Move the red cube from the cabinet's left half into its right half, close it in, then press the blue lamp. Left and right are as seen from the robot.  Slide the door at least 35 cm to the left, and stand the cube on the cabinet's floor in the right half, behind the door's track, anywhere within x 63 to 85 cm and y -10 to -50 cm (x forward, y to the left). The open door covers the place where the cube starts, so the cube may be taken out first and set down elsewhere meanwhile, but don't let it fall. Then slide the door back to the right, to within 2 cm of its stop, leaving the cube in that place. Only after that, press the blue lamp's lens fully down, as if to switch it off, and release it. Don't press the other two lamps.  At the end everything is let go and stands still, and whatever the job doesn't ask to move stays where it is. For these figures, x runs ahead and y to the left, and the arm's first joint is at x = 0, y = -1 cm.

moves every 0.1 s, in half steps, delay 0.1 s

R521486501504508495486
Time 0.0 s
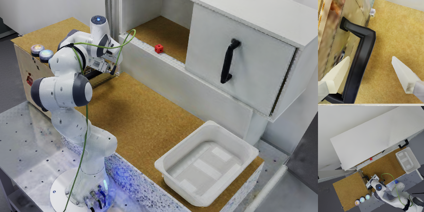C541 R444767634500594534591514461080e425700494

R544472501505514491486
R586444503511528481492
R621418505518540474500
R645400505522548468500
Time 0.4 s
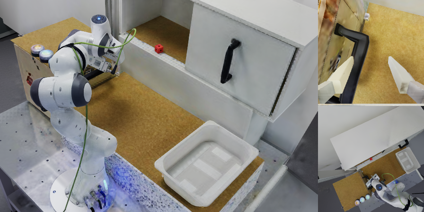C541 R450764634506593536589511455066e424700494

R654392504523552466500
R656390503522554463500
R656392505522556463500
R648410515520548469500
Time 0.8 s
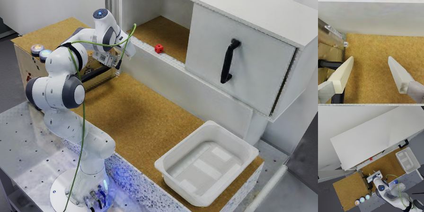C541 R473749635531586540576503435066e418701496

R640428525516540472500
R627460542511526481500
R619486558509516488500
R598502563506508496500
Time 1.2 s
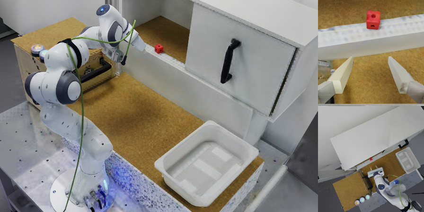C541 R493740636549578538562499422066e416701502

R580508561
R551502546
R529494532
R513488522
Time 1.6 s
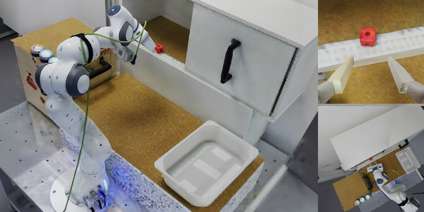C541 R504743642550578538561500421066e422698510

R506486513
R505486510
R508488507
R509488505
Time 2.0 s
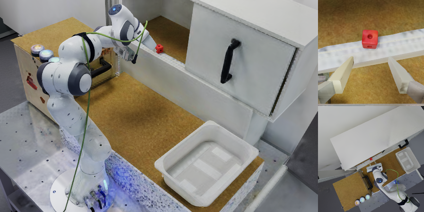C541 R504742644549578538561500421066e424698511

R511490506
R511490506
R511490506
R511490506
R511490506
R509490505
R504494506
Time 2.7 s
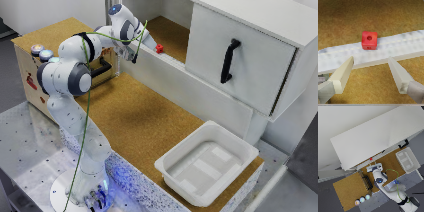C541 R505741644551577538560500420066e423698512

R502498505
hold
hold
hold
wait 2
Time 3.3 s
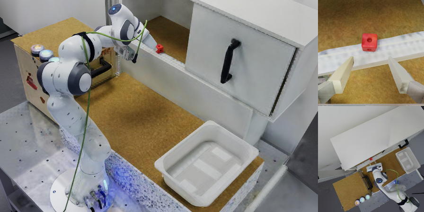C541 R505741644551577539560500420066e424698512

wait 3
R512508509
R524518517
R537530528
R545536535
R543536535
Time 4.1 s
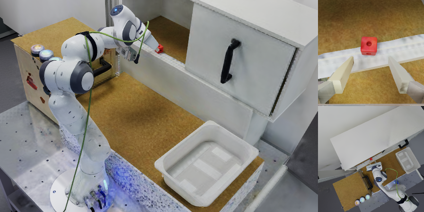C541 R509743646552576539560500420066e426697515

R537532533
R528526527
R523522525
R513512517500500500460
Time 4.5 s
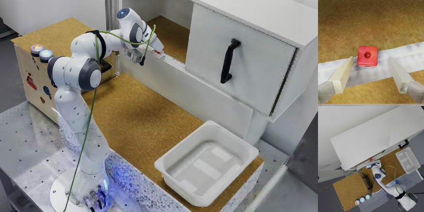C541 R515748650551577539560500420066e432696519

R505506510500500500460
R501500504500500500460
R497498501500500500466
R498500499500500500466
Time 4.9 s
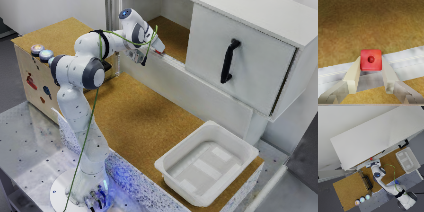C541 R516750652551577539560500420035e434696521

R498500499500500500466
R490484492
R482468485
R463448472501496496490
R444432454503494492490
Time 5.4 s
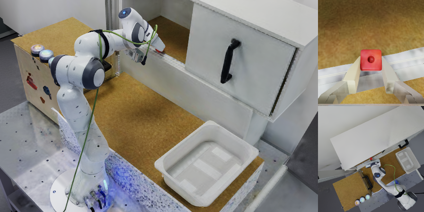C541 R516747653552576540560501420034e433696520

R426426439506490489490
R417430423508488484490
R426450422507490486490
R441468428507492488490
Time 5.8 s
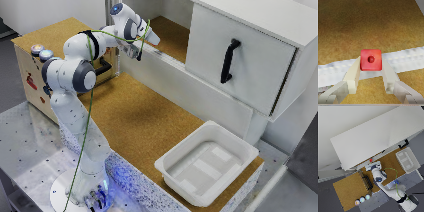C541 R508736650554571545563501423034e426697514

R463488442505494493490
R481502457503494497490
R492508469
R495510477
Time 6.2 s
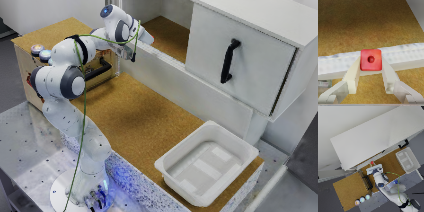C541 R502732645557567548564500424034e418699508

R494508481
R492506482
R489506483
R491504484
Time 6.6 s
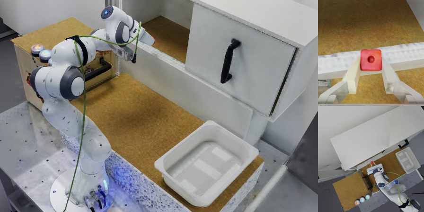C541 R503733644556567549565500424034e418699507

R494502487
R495502490
R496502492
R496502492
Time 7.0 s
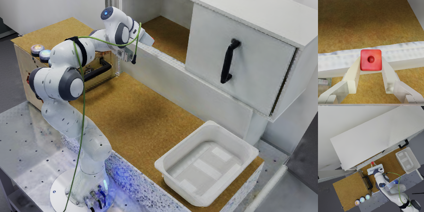C541 R502733643556567549566500425034e417700506

R496502494
R496502494
R496502494
R498502495
R498502495
R498500495
R498500495
R498500495
R498502495
R498502495
R499500496
R499500497
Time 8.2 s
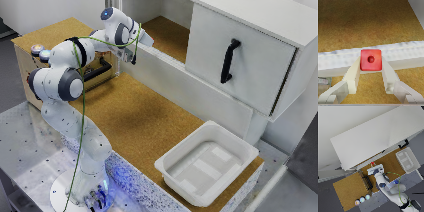C541 R502733642556567549566500425034e417700505

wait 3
R514496478
R529490455501498498490
R558480415501496496490
R577474385504496495490
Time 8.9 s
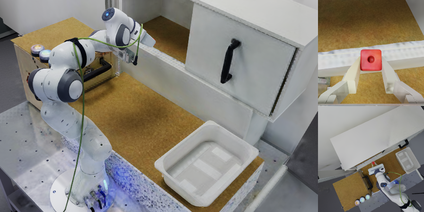C541 R505732639555567550567500425034e417700503

R590470362504494495490
R594468351505494493490
R590470350505492493490
R588470351505492493490
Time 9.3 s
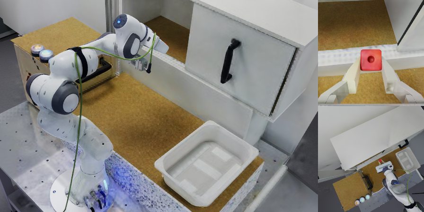C541 R520727619556564552568500427034e416703493

R588472357504492495490
R591472360504490495490
R597474367504492495490
R602474371504492495490
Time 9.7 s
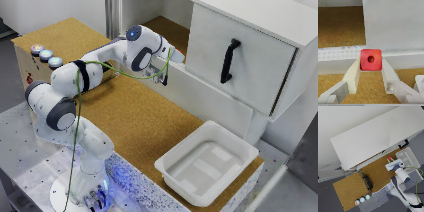C541 R536721595557560556570500429034e417706482

R607476375503492497490
R614470379503492497490
R622466385501494496490
R629466389501494498490
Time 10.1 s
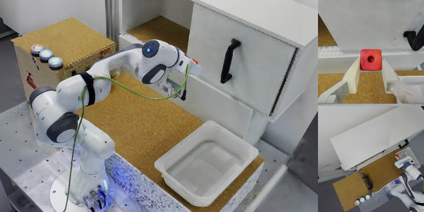C541 R553719573557556560572501430034e421709475

R634468393499494497490
R642468396496494499490
R647468404496496499490
R651466410496496501490
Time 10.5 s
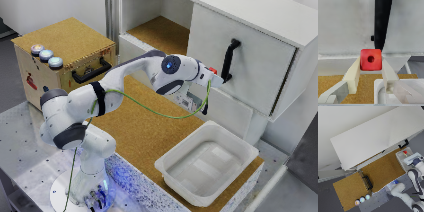C541 R572715554558552563573502432034e430709470

R644468460494498500490
R637472509492498499490
R611474557489498500490
R590478586487498502490
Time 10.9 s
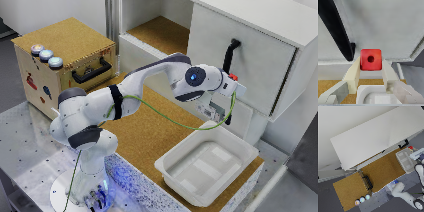C541 R591714545557549566574504433034e444707472

R551478582487500500490
R519478566487502500490
R496478545490504498490
R486478533494504500490
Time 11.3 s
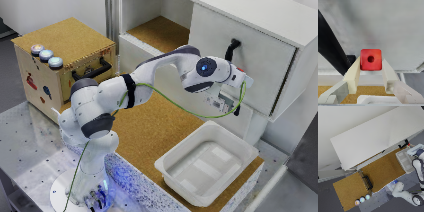C541 R597713557555552565575502434034e452704480

R480480527496506499490
R476486525496506501490
R460492539494506500490
R448494551494506500490
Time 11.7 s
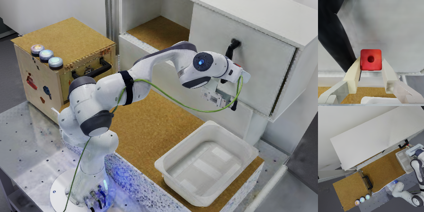C541 R594711560556552565575502434034e450703481

R419494577494504500490
R393494602
R367492626
R351492642
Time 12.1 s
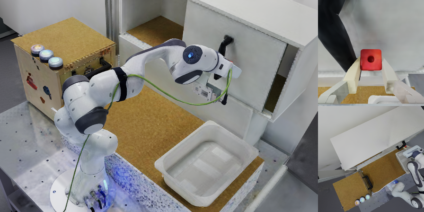C541 R585711568557553563574500433034e445702482

R343494647
R341496645
R344498639
R347498634
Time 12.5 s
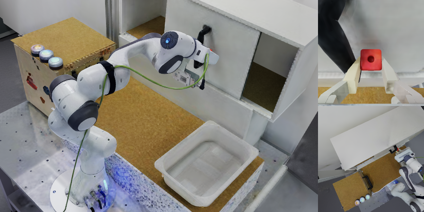C541 R564710589556553564575501434034e436702484

R351498629
R354498628
R360498622
R367498616
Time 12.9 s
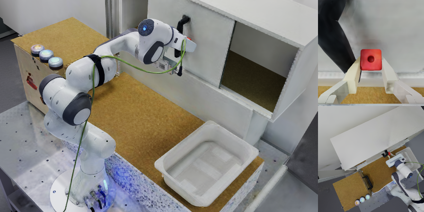C541 R542709608555553564575501434034e428701487

R397500592
R422500570
R460502539
R488502517498506499490
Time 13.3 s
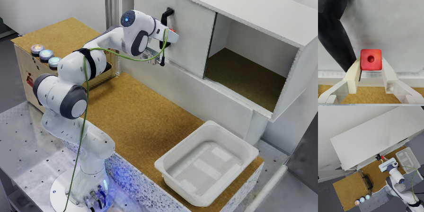C541 R525708622555553565576501435034e424701490

R502502505498506499490
R506502502498506499490
R506502502498506499490
R506502502498506499490
R506502502498506499490
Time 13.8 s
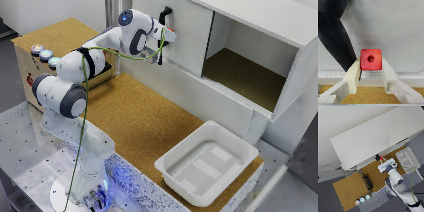C541 R523708623555553565576501435034e423701491

R506502502499506497490
R506502502
R505502504
R505502504
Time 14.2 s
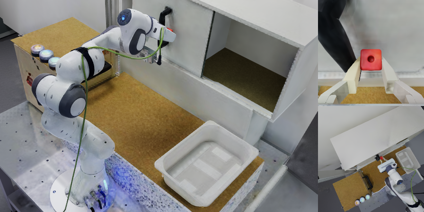C541 R524709623557553563574500433034e422701491

R503502503
R503502503
R503502503
R503502503
R503502503
R503502503
R503502503
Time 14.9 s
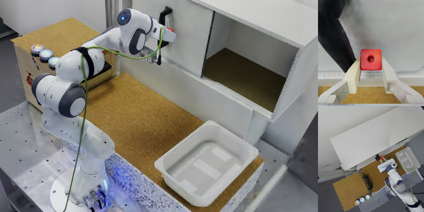C541 R524709623557553563574500433034e422701492

R503500503
R503500503
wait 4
R515504482
R531510462
R559522424
R581532393
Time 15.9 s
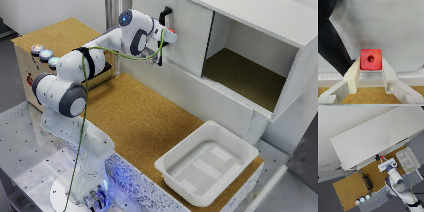C541 R527710621558553562573500432034e423701491

R595542373494496504490
R596548369493494508490
R595552377491492514490
R596558388488490517490
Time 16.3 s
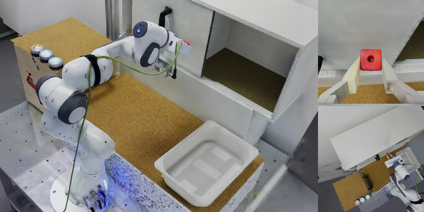C541 R545715603560555559571499429034e426702487

R599564395482488521490
R605562404481488523490
R616558414479488524490
R626556422479490524490
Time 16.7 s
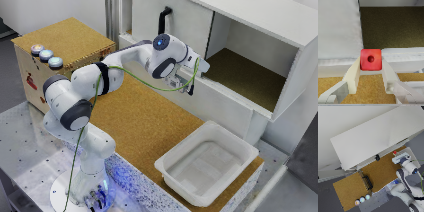C541 R562725583555563554571499429034e432702484

R640558453479490522490
R651560482480490520490
R652558540484490515490
R652556587486490510490
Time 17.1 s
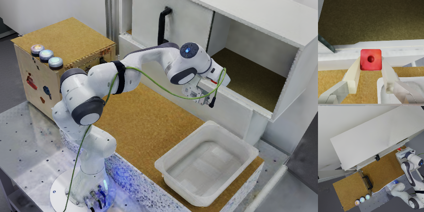C541 R581734571548573550571501430034e444699492

R637548622489490507490
R626542635490492503490
R600540617489492500490
R578538596492492499490
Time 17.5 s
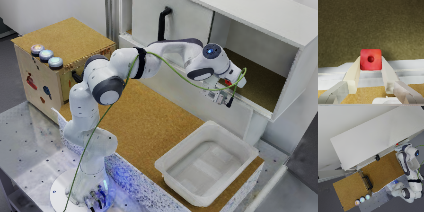C541 R600744584545575548571503430034e459698515

R549534564494490500490
R528526540496490501490
R512516521498490499490
R500506517502490501490
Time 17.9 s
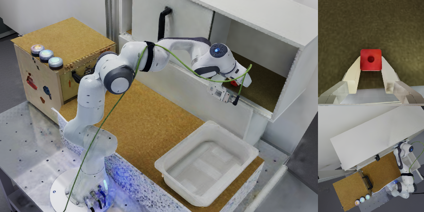C541 R609751592545577545571499430034e467701531

R493506514502490501522
R493506514501490503522
R492506516499490502518
R489502517501490503500
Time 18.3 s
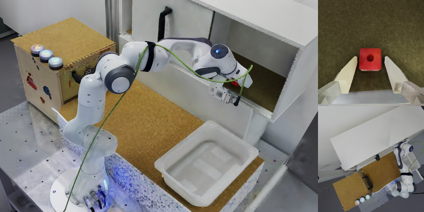C541 R610752592546577545571499430053e467702532

R489496519502490501500
R489496519502490501500
R489496519502490501500
R475478506502490501500
R462458493502490501500
R441436470502490501500
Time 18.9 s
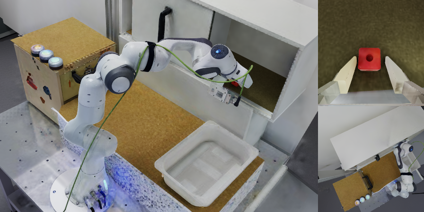C541 R610752591546577545571498430055e467702531

R418420449503492503500
R383412424504492506500
R355410407507492509500
R325414414509490510460
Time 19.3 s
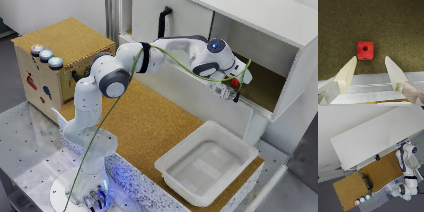C541 R605741583548577542571494430055e462699520

R302416429510490508460
R288426475510490508460
R281438512507492505478
R286456550505494504495
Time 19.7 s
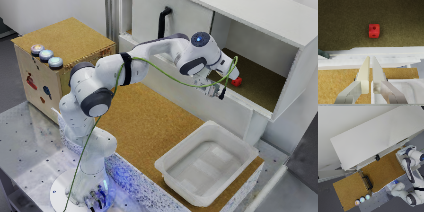C541 R582727573546577545572498431003e447698496

R296470571501496504500
R308480579501498504500
R318484579501500503500
R327484578503500499500
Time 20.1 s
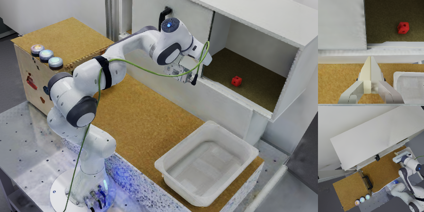C541 R554719586544575549574499433000e434701486

R332482578505502498500
R339480580509502493500
R344480584513502488500
R352478591519504483500
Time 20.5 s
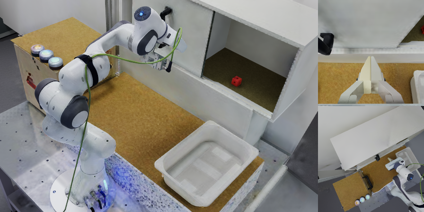C541 R528714602545573552575500434000e425703483

R358480598525504479500
R376480602525504477500
R394482606525504477500
R458486600519504483500
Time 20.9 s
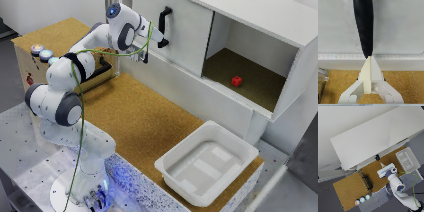C541 R506710620552561559575500434000e419705484

R514492597513504488500
R554494579508504495500
R570494570
R554488549
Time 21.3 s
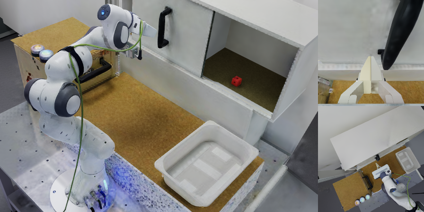C541 R504710633557554562574499433000e417703491

R531484532
R513482517
R502480507
R499482502
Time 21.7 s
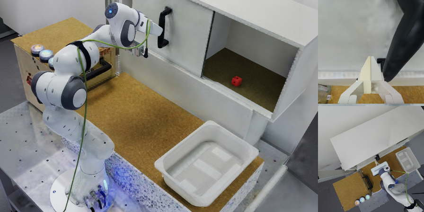C541 R509710638556554563574500433000e421700497

R499488502
R499494502
R500496500
R500496500
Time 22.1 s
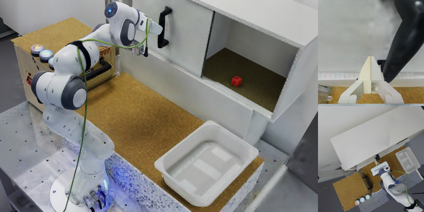C541 R509709638557553563574500433000e421700497

R502496501
R502496501
R502496501
R502496501
R502496501
R502496501
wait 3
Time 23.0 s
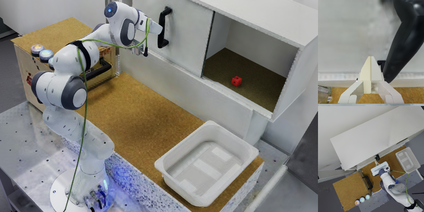C541 R509708638557553563574500433000e422700497

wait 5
R510500489
R521502478
R529502472
R531502467
R529504466
